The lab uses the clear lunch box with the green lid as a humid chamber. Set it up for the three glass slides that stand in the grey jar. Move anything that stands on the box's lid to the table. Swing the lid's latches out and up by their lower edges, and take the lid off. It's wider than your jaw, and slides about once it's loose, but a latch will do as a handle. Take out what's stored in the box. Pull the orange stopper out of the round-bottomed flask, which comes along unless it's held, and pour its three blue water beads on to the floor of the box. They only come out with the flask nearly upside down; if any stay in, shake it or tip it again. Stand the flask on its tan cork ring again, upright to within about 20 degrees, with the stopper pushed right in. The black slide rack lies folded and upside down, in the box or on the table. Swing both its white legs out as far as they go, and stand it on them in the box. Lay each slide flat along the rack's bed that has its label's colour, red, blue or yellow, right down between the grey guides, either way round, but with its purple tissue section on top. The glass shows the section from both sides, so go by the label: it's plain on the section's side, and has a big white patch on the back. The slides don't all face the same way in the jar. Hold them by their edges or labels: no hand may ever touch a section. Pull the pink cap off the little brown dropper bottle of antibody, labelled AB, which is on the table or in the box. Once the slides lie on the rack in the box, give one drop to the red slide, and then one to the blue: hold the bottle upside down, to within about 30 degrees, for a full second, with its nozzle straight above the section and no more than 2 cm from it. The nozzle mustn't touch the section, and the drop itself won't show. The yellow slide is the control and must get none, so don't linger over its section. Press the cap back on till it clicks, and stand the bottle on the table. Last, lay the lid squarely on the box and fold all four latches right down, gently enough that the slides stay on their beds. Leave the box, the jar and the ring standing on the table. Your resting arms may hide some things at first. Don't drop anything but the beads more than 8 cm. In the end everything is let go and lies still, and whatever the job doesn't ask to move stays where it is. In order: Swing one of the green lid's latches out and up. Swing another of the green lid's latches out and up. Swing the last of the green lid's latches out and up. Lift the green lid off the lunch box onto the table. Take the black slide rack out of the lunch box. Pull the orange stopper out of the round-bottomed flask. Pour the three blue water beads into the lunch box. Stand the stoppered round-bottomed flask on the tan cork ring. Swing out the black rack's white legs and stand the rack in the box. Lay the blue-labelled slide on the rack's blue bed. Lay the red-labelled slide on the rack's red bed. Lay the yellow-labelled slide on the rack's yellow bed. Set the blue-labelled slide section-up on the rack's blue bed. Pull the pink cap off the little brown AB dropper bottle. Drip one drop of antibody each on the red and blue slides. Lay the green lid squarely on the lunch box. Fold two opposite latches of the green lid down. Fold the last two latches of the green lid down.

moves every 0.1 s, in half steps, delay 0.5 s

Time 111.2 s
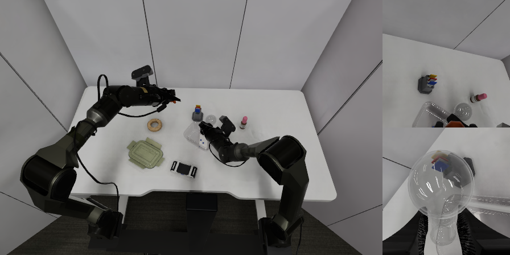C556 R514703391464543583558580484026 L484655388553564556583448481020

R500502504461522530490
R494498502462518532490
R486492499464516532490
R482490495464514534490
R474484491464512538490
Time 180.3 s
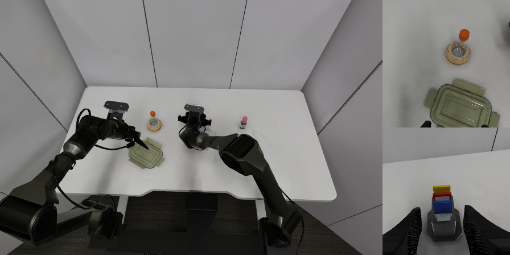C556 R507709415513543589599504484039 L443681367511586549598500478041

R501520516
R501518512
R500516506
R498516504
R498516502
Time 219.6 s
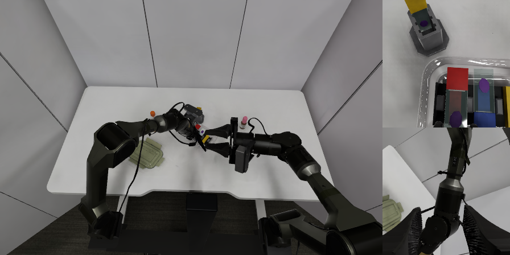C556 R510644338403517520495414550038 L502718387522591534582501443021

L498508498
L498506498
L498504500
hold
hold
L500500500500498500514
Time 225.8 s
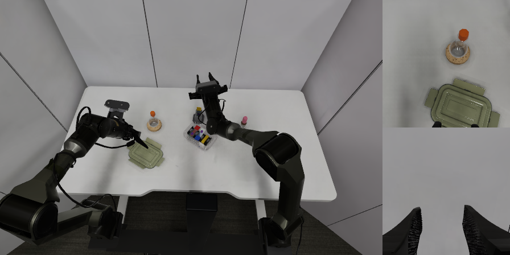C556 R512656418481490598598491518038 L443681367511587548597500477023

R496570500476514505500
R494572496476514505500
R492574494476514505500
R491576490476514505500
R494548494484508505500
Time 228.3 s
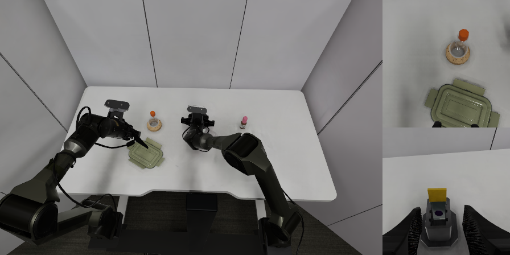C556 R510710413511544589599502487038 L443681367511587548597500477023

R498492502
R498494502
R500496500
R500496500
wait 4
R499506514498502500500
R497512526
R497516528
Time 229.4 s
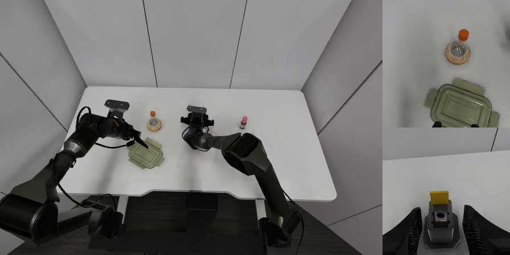C556 R509709413510543590599503487038 L443681367511587548597500477023

R505524526
R509526524
R511524521
R509520516
R509520516
R509520516
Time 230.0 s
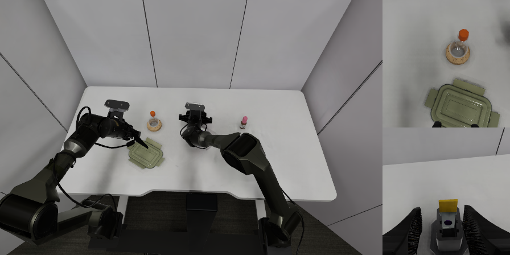C556 R507708417509543590599503488038 L443681367511587548597500477023

R511520517
R511520517
R509518512
R508516508
R508514504
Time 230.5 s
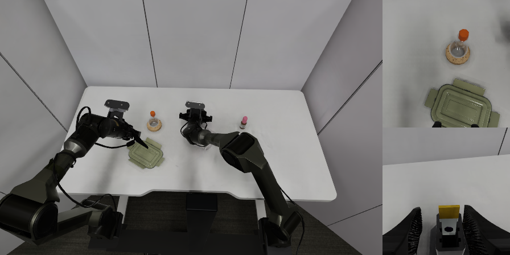C556 R508710420510543590599503488038 L443681367511587548597500477023

R508514504
R508512504498502498471
R508512504498502498471
R506512502498502500484
R504510500498502500489
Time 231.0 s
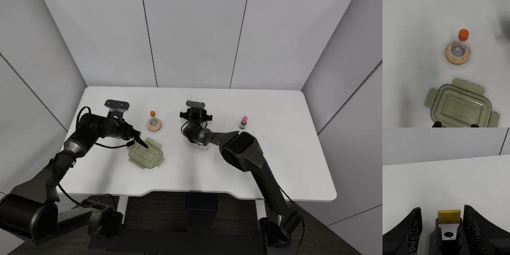C556 R508711422510543590599503488038 L443681367511587548597500477023

R504510500498502500489
R504510500498502500489
R504508498
R504508498
R502508498
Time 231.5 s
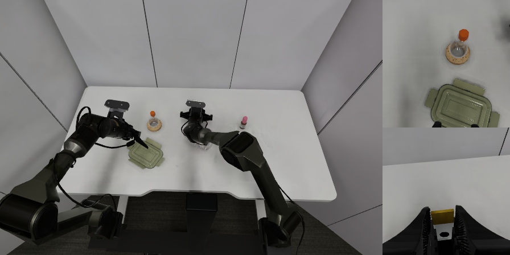C556 R508711422510543590599503488021 L443681367511587548597500477023

R502508498
R502506498
R502506498
R502506498
R502506498
R502506498
R502506498
R502504498
R502504500
R502504500
R502504500
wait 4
R500492502
R498480506
R496468506
R496458506
R494446508
R494434508
R492420508506498504490
R490408509508498504490
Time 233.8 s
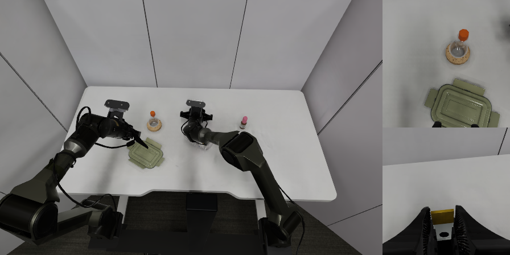C556 R509711423511544589599502487021 L443681367511587548597500477023

R488392509510496505490
R486378509512496507490
R483368511514494507490
R476364509516490507490
R456368508520478503490
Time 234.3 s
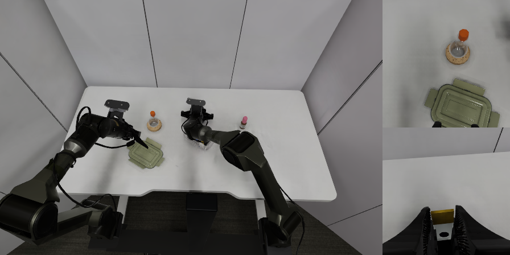C556 R510711422513548587599499485021 L443681367511587548597500477023

R438378507524466501490
R422386502526456499490
R412388495526450495490
R413392484526448493490
R413396476524448491490
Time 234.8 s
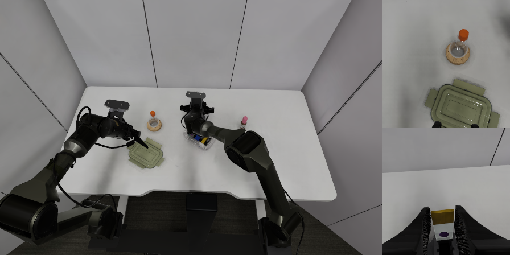C556 R509699422512548587599498488021 L443681367511587548597500477023

R414400468523448489490
R416404464521448489490
R420408456521450487490
R421412452521450487490
R427418446521450485490
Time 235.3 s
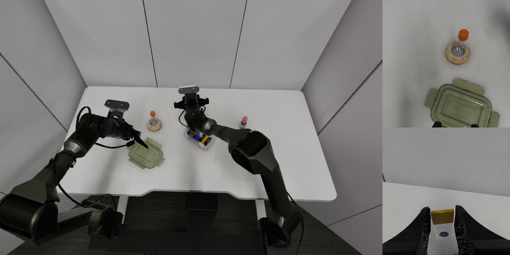C556 R498688423489540591599493514021 L443681367511587548597500477023

R431422441519450485490
R437426437517452483490
R440430433517452483490
R446436431517452481490
R450442428517454479490
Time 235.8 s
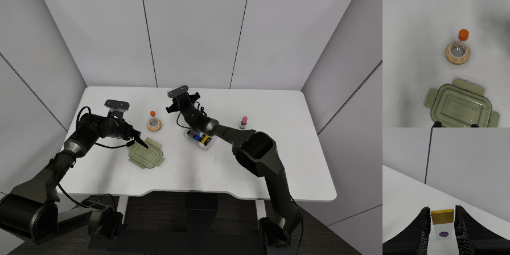C556 R484682417464537586588481545021 L443681367511587548597500477023

R456450428515456479490
R460454428515456477490
R468460428515456475490
R472466429515458475490
R478472431513460473490
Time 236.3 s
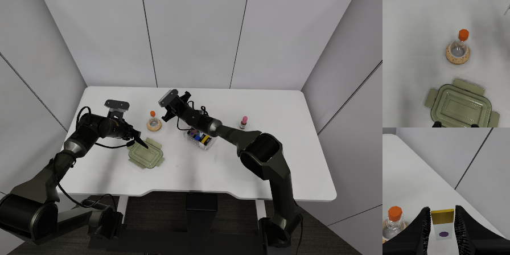C556 R474679406444540573565467568021 L443681367511587548597500477023

R483478433511462473490
R491484434511462471490
R495486438511464471490
R501490444512464469490
R505492448512464467490
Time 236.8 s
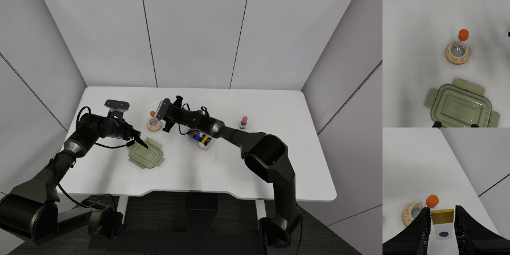C556 R468682393434550556536455582021 L443681367511587548597500477023

R512496453512466467490
R514496457512468467490
R518496463512468465490
R522498467512470465490
R527498475512470463490
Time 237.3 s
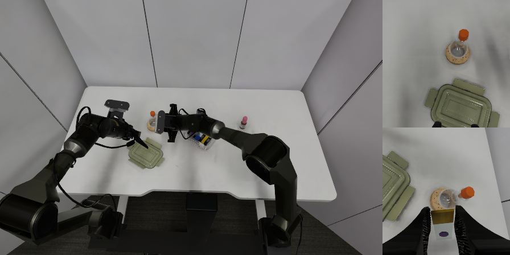C556 R469689382436566540503450587021 L443681367511587548597500477023

R529500480514472463490
R533500486514474463490
R538500492514474461490
R542496498514476461490
R546492502514478459490
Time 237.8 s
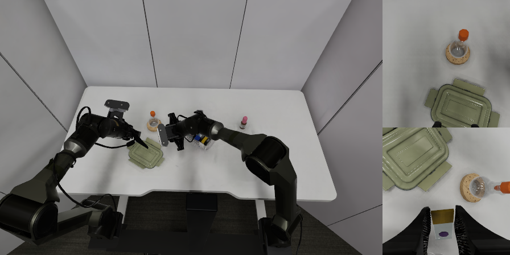C556 R475698373450582528471454584021 L443681367511587548597500477023

R550486505514480459490
R552484507514480459490
R555478513516482459490
R557474515516482457490
R557468519516484457490
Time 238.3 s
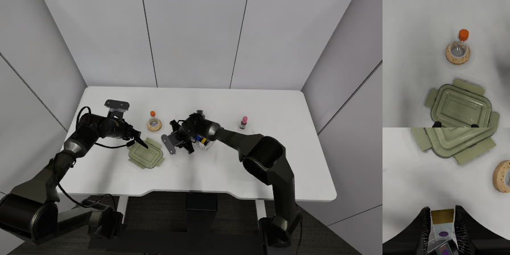C556 R486706370472593523445465576021 L443681367511587548597500477023

R559464523518486457490
R555464527518488461490
R547464528516490465490
R537466526517492473490
R521466521513494483490
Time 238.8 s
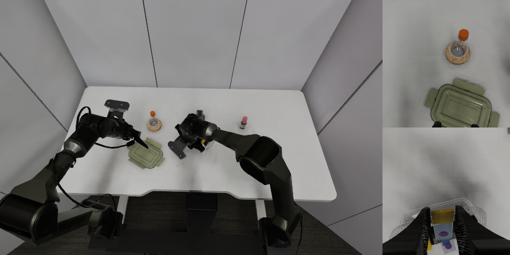C556 R499710371499597524428483567021 L443681367511587548597500477023

R507472520512496493490
R501480518510496497490
R499484518510496499490
R499484518510496501490
R499484518510498501490
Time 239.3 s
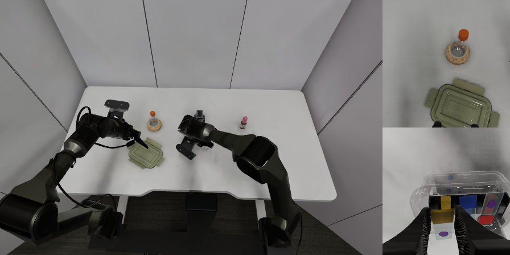C556 R512710374524593529421501562021 L443681367511587548597500477023

R499484520510498501490
R499486520510498501490
R497482518510498503490
R495476516510498503490
R493472514510498505490
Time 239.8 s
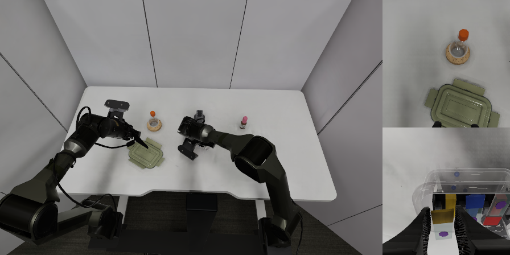C556 R514712375527591530421504561021 L443681367511587548597500477023

R493472514510498505490
R493470514510498505490
R493470514510498503490
R493472510510500503490
R492476508508500504490
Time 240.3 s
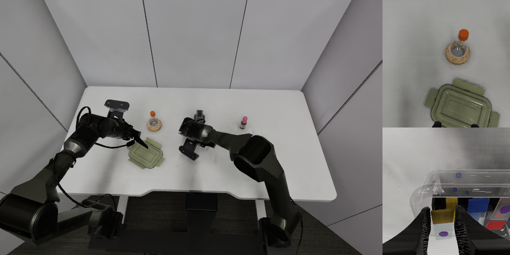C556 R514714376528591530420505560021 L443681367511587548597500477023

R492484504
R494492502
R494496500
R496498500
R496498500
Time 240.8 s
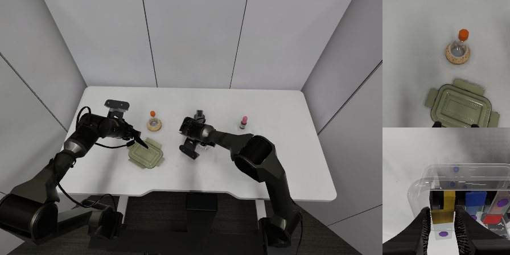C556 R515712377528590533420503560021 L443681367511587548597500477023

hold
hold
hold
hold
R498512500
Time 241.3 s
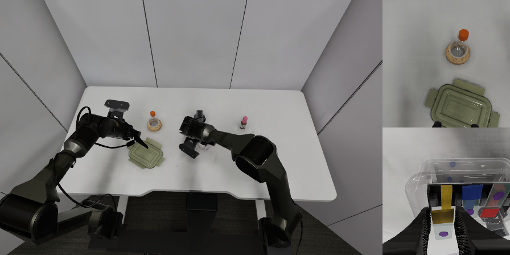C556 R514711378527590534420501560021 L443681367511587548597500477023

R496522502
R494530502502502500490
R496534500
R500534498
R504532496
R506534494
R506528494
R506528494
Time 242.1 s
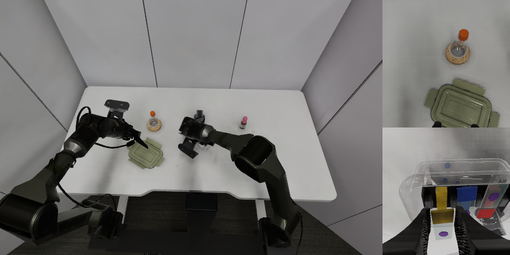C556 R513712379526590536420499560021 L443681367511587548597500477023

R508528494
R508524494
R508522492
R508518492
R508518492
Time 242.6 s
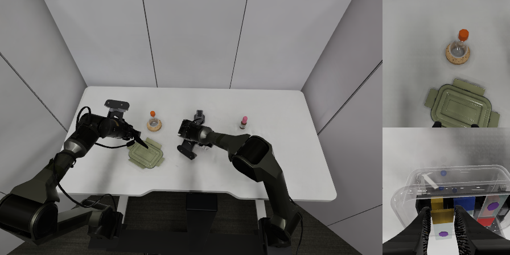C556 R512715379526590536420498561021 L443681367511587548597500477023

R508518494
R510518493
R508514494
R506510496
R504508498
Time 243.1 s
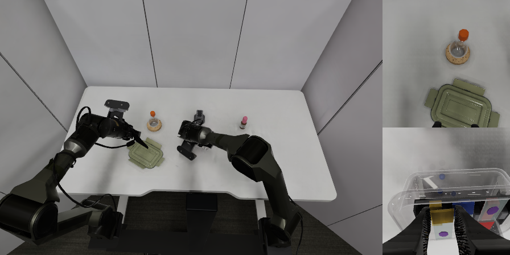C556 R512716379525590537420497560021 L443681367511587548597500477023

R504508498
R504506498
R502506496
R502506496
R502506498
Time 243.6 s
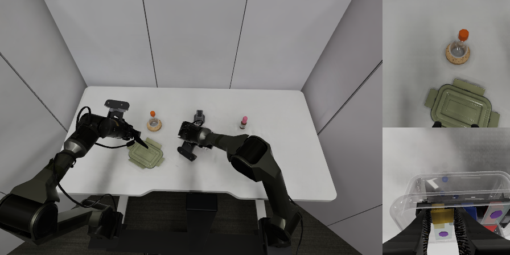C556 R512717379526589536420499560021 L443681367511587548597500477023

R502506498
R502504496
R502504498
R502504498500500498514
R502504498
R500502498500500500496
R496492502502500502491
R496490504
R494486506
R494488506
R494488504
R494488504
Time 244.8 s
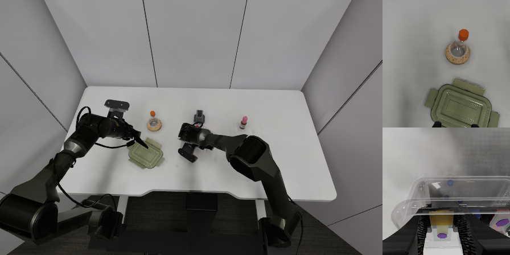C556 R513720378528589535420501560025 L443681367511587548597500477023

R496490504
R496490504
R496492504
R496494502
R498496502
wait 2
R500490502
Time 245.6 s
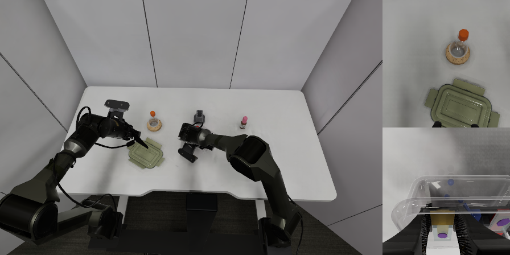C556 R513719378528589535420501560023 L443681367511587548597500477023

R500480500
R502470500
R504464498
R496466494498502502500
R488466491496502504500
R483478489496502506500
R485488489496502506500
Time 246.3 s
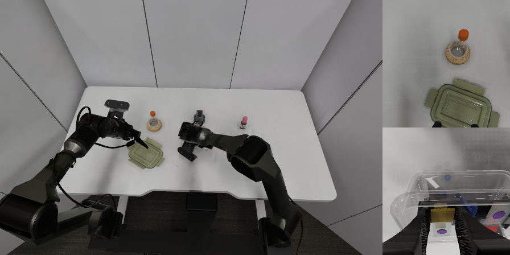C556 R512717379526589537420499560023 L443681367511587548597500477023

R487496489496502504500
R488498491496502504500
R486498491496502506500
R490500491
R496502492
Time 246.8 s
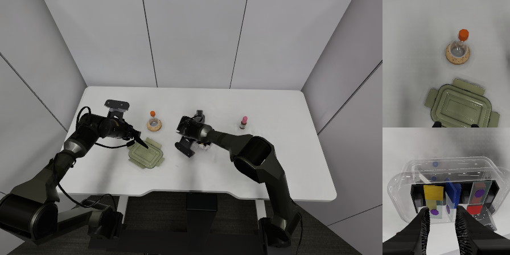C556 R509710379522590537421494561023 L443681367511587548597500477023

R500504494
R502504494498500498492
R502504494498500498492
R502504496
R502504496
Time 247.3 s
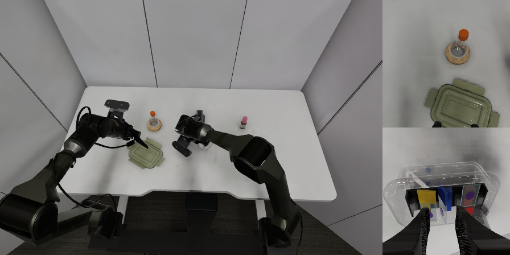C556 R506708378519591537422491562023 L443681367511587548597500477023

R504504498
R502502498
hold
hold
hold
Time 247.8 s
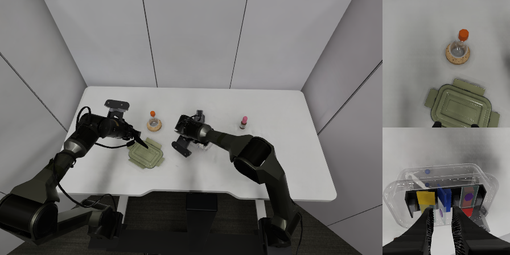C556 R506708378519591536422491562015 L443681367511587548597500477023

hold
R502512504490500507505
R505522510485500513505
R505520510485498513500
R505522514489498513500
